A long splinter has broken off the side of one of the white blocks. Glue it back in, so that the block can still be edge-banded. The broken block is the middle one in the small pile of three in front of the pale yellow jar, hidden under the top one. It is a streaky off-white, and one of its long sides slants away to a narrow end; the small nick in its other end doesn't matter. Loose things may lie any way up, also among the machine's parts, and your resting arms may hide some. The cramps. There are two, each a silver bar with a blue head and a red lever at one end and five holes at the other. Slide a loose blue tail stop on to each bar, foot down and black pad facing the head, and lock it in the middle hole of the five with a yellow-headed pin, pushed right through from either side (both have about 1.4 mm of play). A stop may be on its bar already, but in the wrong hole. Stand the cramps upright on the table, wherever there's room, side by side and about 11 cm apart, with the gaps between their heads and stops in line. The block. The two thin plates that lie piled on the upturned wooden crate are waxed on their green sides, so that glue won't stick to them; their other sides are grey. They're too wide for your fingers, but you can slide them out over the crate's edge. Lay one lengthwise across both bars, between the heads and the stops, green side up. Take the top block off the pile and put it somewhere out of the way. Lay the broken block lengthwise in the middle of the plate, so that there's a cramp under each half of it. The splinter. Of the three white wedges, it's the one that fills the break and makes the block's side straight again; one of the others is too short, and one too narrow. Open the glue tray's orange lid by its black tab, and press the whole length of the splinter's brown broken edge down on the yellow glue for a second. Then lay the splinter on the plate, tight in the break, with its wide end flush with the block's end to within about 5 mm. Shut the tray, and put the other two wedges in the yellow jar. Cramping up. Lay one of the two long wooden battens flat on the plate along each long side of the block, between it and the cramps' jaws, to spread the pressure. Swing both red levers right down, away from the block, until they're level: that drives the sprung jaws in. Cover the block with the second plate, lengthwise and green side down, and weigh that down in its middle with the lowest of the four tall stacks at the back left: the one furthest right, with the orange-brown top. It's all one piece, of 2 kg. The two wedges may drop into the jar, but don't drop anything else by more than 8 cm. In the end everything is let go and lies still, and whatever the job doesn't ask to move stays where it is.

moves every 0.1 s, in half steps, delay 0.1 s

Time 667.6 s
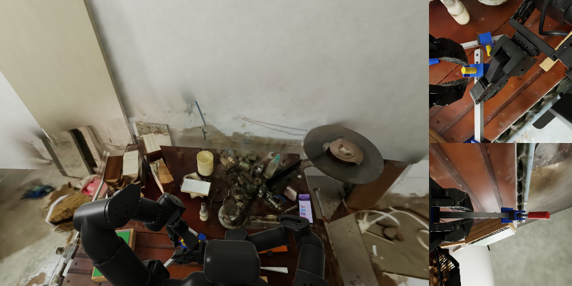C547 R449787328408539496462415538012e590730332 L462774343505600498427502432026e425637312

L502484505
hold
hold
hold
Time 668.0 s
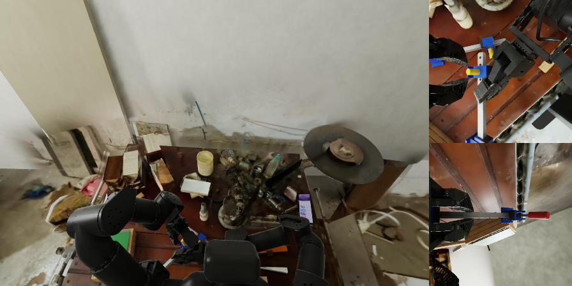C547 R449787328408539497462415538012e590730332 L462771343505600499427503431026e423635308

L500494506e493500495
L494476528501498496500e480502486
L482452559503496493500e459506472
L460428583504496491500e442514461
L433412592505496491500e432520455
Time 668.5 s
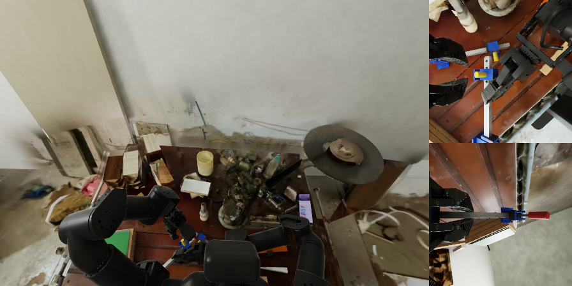C547 R449787328408539497462415538012e590730332 L459764349508600498428504431026e418637305

L401406587507496494500e425528448
L375408570507498498500e425536448
L357418551506498502500e430542452
L352434530503498503500e438544460
